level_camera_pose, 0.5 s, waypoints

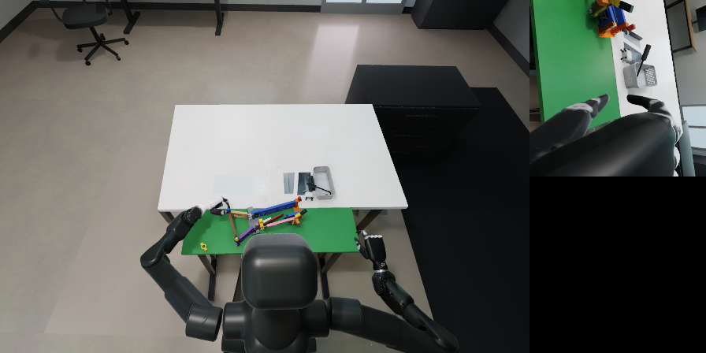R 398 1077 421, -43 52 74, 12 -78 61, 22, tips 2 92 166, 2 133 185, -10 96 122, -27 101 119, -48 106 117. L -168 1178 588, 72 68 -15, 21 0 98, 13, tips -4 107 162, -3 142 170, 7 110 114, 24 113 115, 42 111 114. Camera 1249, 1 83 56, 100 -1 0
R599769355457552574512422561022t500500500i500500500m500500500r500500500l500500500 L458794397572568485521500598013t500500500i500500500m500500500r500500500l500500500

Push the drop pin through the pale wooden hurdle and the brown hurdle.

R599769355457552574512422561026 L457793397572568485521500598026t500497501i500502501
